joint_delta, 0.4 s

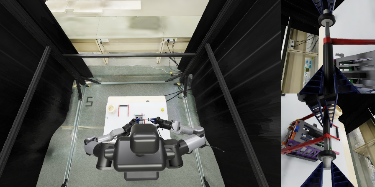R joints -36 -73 85 -100 150 27 60, 293 -123 179, 32 86 -40, 78 0 62, 16. L joints -17 48 -66 -114 -39 22 80, 301 -4 171, 55 -71 -44, -62 0 -78, 19. Camera 40 -1 1440, 42 -1 -91, -2 -100 1

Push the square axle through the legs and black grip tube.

R498502501499500498501484 L506498506503493491495516
